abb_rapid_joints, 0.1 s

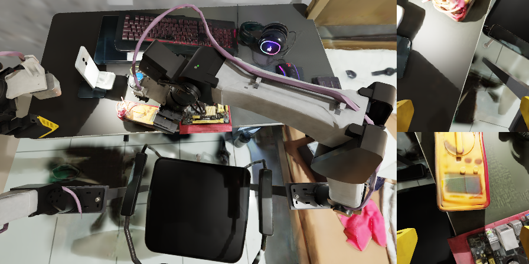R joints 60 134 123 -55 -6 -12, 259 88 104, 12 41 -90, 96 -29 -1, 93. L joints 1 77 74 -83 13 68, 227 367 187, 8 -23 -97, -93 -38 1, 93. Camera 56 5 547, 29 -2 -96, -1 -100 1
T_ROB_R: MoveAbsJ [60.0,133.6,122.8,-54.8,-5.8,-11.6], vmax, fine, tool0;
T_ROB_R: g_MoveTo 93.1;
T_ROB_L: MoveAbsJ [0.6,76.9,74.2,-82.8,13.0,68.2], vmax, fine, tool0;
T_ROB_L: g_MoveTo 93.5;

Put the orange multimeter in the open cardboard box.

T_ROB_R: MoveAbsJ [60.4,132.6,124.5,-52.3,-7.3,-12.2], vmax, fine, tool0;
T_ROB_R: g_MoveTo 94.4;
T_ROB_L: g_MoveTo 94.4;
